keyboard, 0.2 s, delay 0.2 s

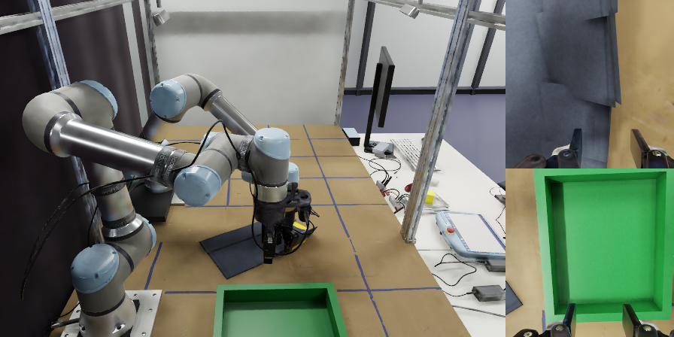R 39 613 684, 0 100 0, -1 0 -100, 46. L 109 860 997, 0 100 0, 54 0 -84, 46. Camera 903, 0 48 88, 100 0 0

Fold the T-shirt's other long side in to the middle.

R> x1 L> f2
